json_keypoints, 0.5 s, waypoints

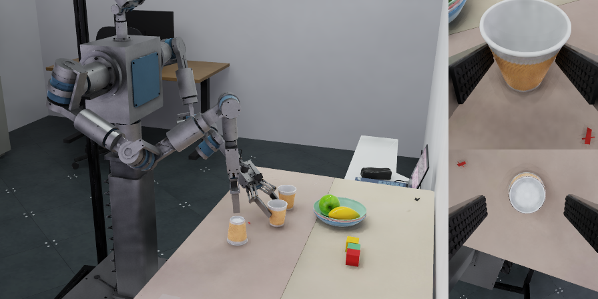R 521 -234 129, 7 3 -100, 37 -93 0, 76. L 618 -76 50, 74 -35 -57, -43 -90 0, 63. Camera 1023 -1745 906, -32 88 -34, 94 34 0
{"right": {"points": [512.8, -237.9, 248.4, 503.7, -189.3, 128.9, 539.2, -279.0, 128.7]}, "left": {"points": [529.0, -33.2, 118.8, 599.7, -113.0, 50.0, 635.4, -38.4, 49.9]}}

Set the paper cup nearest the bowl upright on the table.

{"right": {"points": [514.4, -238.9, 236.4, 505.8, -189.4, 117.0, 541.5, -280.2, 116.7]}, "left": {"points": [527.4, -32.8, 119.2, 593.3, -123.3, 50.6, 638.7, -27.1, 49.8]}}
